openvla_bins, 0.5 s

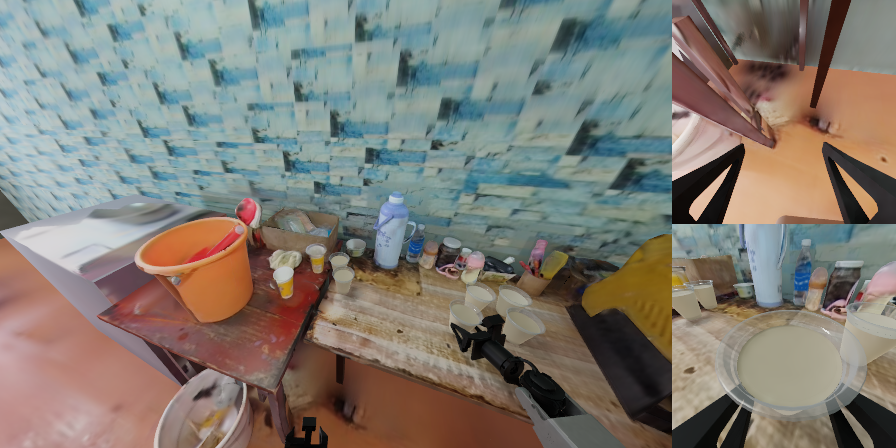R 420 332 621, -18 -24 95, 98 -9 17, 69. L -102 730 662, -10 16 98, 99 11 8, 90. Base. Camera 657, 0 -88 -48

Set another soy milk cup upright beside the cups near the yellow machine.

172 133 131 125 157 143 185 128 128 128 128 128 128 254 128 128 128
